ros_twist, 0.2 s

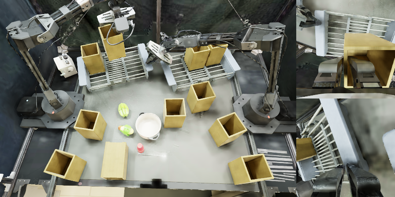R 252 54 95, 14 62 -77, -13 -76 -64, 2. L 277 177 257, -1 2 -100, -41 91 2, 6. Camera -380 9 831, 49 4 -87, 4 -100 -3

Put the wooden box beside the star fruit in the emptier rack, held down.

right_twist: {linear: {x: 0.000, y: 0.000, z: 0.000}, angular: {x: -0.02, y: 0.00, z: -0.03}}
right_gripper: {position: 0.003}
left_twist: {linear: {x: 0.078, y: 0.070, z: -0.198}, angular: {x: 0.03, y: 0.00, z: -0.30}}
left_gripper: {position: 0.000}
